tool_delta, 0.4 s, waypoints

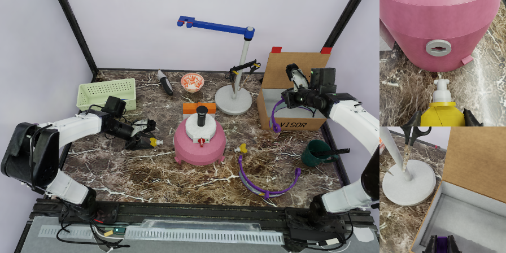R 376 668 608, -23 65 73, 94 -4 33, 10. L -147 768 452, 78 63 0, 1 -1 -100, 42. Camera 863, 0 83 56, 100 0 0

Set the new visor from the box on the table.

R413388483551504464490 L500500500500500500490
